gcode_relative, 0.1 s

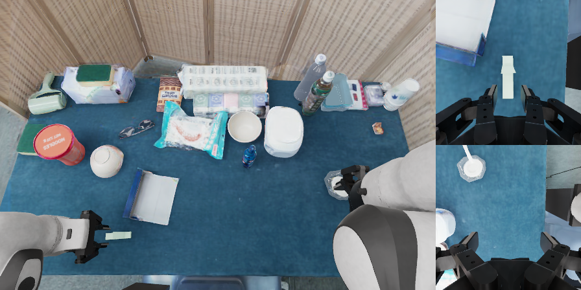R 325 -247 311, -2 0 -100, -100 1 2, 85. L 238 336 59, 3 -27 -96, -99 -12 0, 34. Camera 241 13 849, 36 1 -93, 7 -100 1

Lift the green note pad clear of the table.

T2 G91 G1 X-1.3 Y1.0 Z-7.4 A-0.2 B-0.1 C0.2 S34.4
